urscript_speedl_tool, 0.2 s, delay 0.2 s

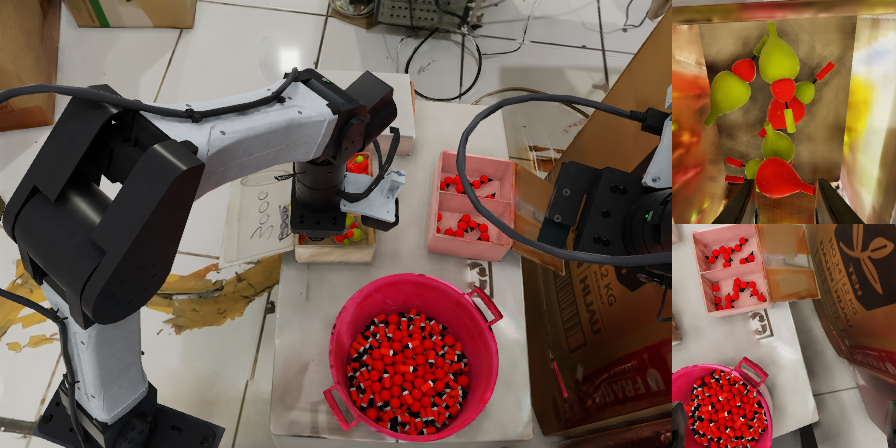R 251 415 198, 13 91 40, 94 1 -33, 98. L 1 670 329, -1 100 0, -3 0 -100, 29. Camera 713, 3 90 44, 100 -4 0

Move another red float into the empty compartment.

speedl(in_tool([0.000, 0.000, 0.000, 0.00, 0.00, 0.00]), a=5) # right
rq_move(0) # right
speedl(in_tool([0.006, -0.071, -0.096, -0.01, 0.02, -0.73]), a=5) # left
rq_move(188) # left
